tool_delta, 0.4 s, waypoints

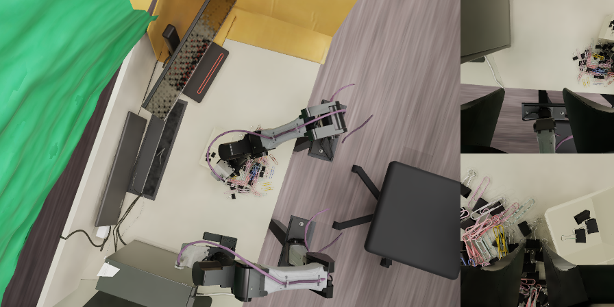R 0 1440 47, -45 78 -44, -74 -5 67, 27. L -38 1151 -231, -44 89 11, 25 0 97, 87. Camera 1461, 0 100 6, 100 0 0

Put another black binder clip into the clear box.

R498500502501500501499 L500500500500500500500
